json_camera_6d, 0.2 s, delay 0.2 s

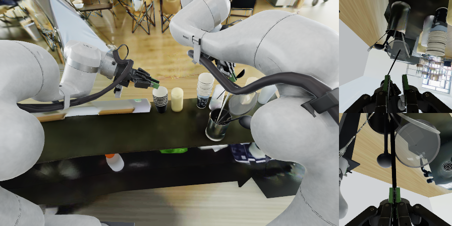R 253 -139 700, 55 73 40, 59 -68 44, 7. L -58 -123 742, 89 32 32, -7 -61 79, 26. Camera 868, -2 -61 -79
{"right": {"position": [0.253, -0.139, 0.700], "rotation": [-0.596, 0.005, 0.803, 0.585, -0.682, 0.439], "gripper": 0.007}, "left": {"position": [-0.058, -0.123, 0.742], "rotation": [-0.445, 0.728, 0.522, -0.065, -0.608, 0.791], "gripper": 0.026}}

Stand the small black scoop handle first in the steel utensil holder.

{"right": {"position": [0.254, -0.110, 0.713], "rotation": [-0.522, 0.029, 0.853, 0.605, -0.692, 0.393], "gripper": 0.000}, "left": {"position": [-0.058, -0.123, 0.743], "rotation": [-0.445, 0.727, 0.523, -0.065, -0.609, 0.791], "gripper": 0.025}}
